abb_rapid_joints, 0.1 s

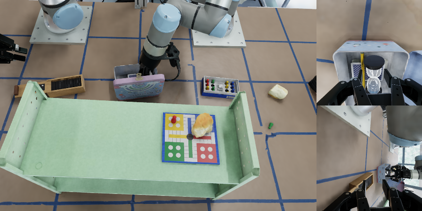R joints 34 -82 120 -72 -69 -256, 305 -417 137, -16 84 -52, -8 51 86, 40. L joints -114 -100 -131 -29 78 -126, 346 15 49, 5 -26 -97, 98 19 0, 52. Camera 889 38 807, -49 5 -87, 1 100 5
T_ROB_R: MoveAbsJ [34.4,-82.4,120.4,-71.9,-69.3,-256.5], vmax, fine, tool0;
T_ROB_R: g_MoveTo 39.8;
T_ROB_L: MoveAbsJ [-113.6,-100.4,-131.3,-28.9,77.6,-126.2], vmax, fine, tool0;
T_ROB_L: g_MoveTo 52.4;

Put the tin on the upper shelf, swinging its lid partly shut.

T_ROB_R: MoveAbsJ [37.7,-98.1,129.5,-83.6,-65.2,-230.2], vmax, fine, tool0;
T_ROB_R: g_MoveTo 26.1;
T_ROB_L: MoveAbsJ [-113.9,-92.0,-126.5,-41.9,78.0,-126.5], vmax, fine, tool0;
T_ROB_L: g_MoveTo 12.1;
